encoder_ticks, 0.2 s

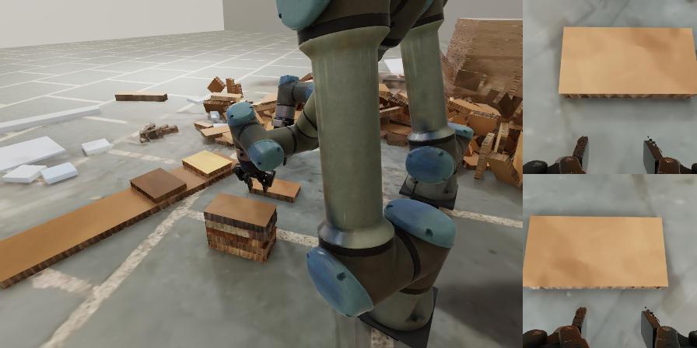R joints 83 -68 114 -128 -71 70, 520 -102 84, -8 34 -94, 97 22 0, 50. L joints 64 -73 129 -160 -105 -130, 473 99 84, 7 -34 -94, -97 -22 1, 51. Camera 4 728 604, 50 -70 -51, -81 -58 0
2993,1273,3341,588,1235,2839,50,2776,1220,3517,231,848,568,51

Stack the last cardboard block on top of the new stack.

2974,1276,3382,554,1226,2804,50,2737,1236,3562,153,863,518,50
